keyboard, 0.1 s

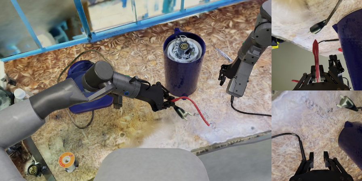R 232 741 499, -22 98 2, -90 -21 37, 23. L 45 709 423, 76 64 6, 4 -14 99, 10. Camera 845, -8 83 55, 100 9 0

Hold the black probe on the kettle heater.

R> d1 f1 w1 l1 L> d1 j1 x10
